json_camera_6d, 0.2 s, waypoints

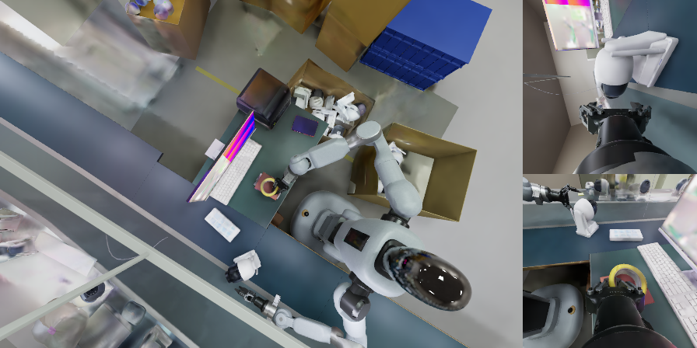R 72 114 1404, -42 54 73, -75 -66 5, 20. L -138 643 1333, -86 -43 28, 14 33 93, 101. Camera 1528, 0 -8 -100
{"right": {"position": [0.072, 0.114, 1.404], "rotation": [-0.507, 0.526, -0.683, -0.753, -0.656, 0.054], "gripper": 0.020}, "left": {"position": [-0.138, 0.643, 1.333], "rotation": [0.491, -0.842, 0.225, 0.137, 0.330, 0.934], "gripper": 0.101}}

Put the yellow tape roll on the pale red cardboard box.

{"right": {"position": [0.071, 0.113, 1.402], "rotation": [-0.504, 0.525, -0.686, -0.753, -0.657, 0.051], "gripper": 0.000}, "left": {"position": [-0.138, 0.643, 1.333], "rotation": [0.492, -0.841, 0.226, 0.137, 0.331, 0.934], "gripper": 0.102}}
